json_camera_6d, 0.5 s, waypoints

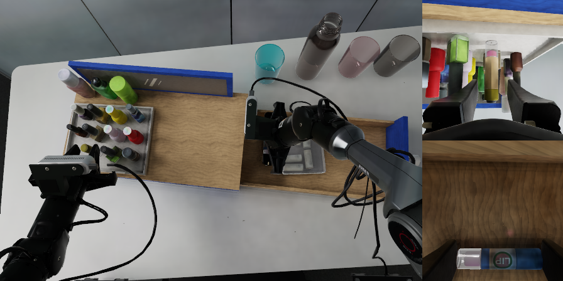R 134 6 759, -22 18 96, 8 -98 20, 71. L -259 23 631, 4 -71 70, -100 2 8, 36. Camera 780, -7 -22 -97
{"right": {"position": [0.134, 0.006, 0.759], "rotation": [-0.972, -0.125, -0.197, 0.085, -0.976, 0.202], "gripper": 0.071}, "left": {"position": [-0.259, 0.023, 0.631], "rotation": [0.066, 0.703, 0.708, -0.997, 0.018, 0.075], "gripper": 0.036}}

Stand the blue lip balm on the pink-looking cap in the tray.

{"right": {"position": [0.132, 0.005, 0.716], "rotation": [-0.971, -0.082, -0.226, 0.042, -0.983, 0.177], "gripper": 0.066}, "left": {"position": [-0.249, 0.046, 0.591], "rotation": [0.101, 0.641, 0.761, -0.991, -0.004, 0.134], "gripper": 0.037}}
